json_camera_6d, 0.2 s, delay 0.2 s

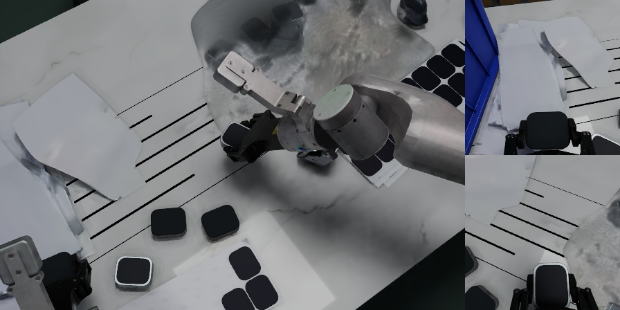R 14 -28 882, -53 4 84, 51 -78 36, 47. L -256 171 773, -34 -39 86, 90 -39 19, 58. Camera 864, 0 -44 -90
{"right": {"position": [0.014, -0.028, 0.882], "rotation": [-0.671, -0.628, -0.395, 0.513, -0.777, 0.363], "gripper": 0.047}, "left": {"position": [-0.256, 0.171, 0.773], "rotation": [-0.258, -0.838, -0.481, 0.903, -0.386, 0.187], "gripper": 0.058}}

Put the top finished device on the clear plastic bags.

{"right": {"position": [-0.008, -0.016, 0.905], "rotation": [-0.669, -0.627, -0.398, 0.510, -0.778, 0.367], "gripper": 0.002}, "left": {"position": [-0.256, 0.172, 0.773], "rotation": [-0.258, -0.837, -0.482, 0.904, -0.386, 0.186], "gripper": 0.016}}
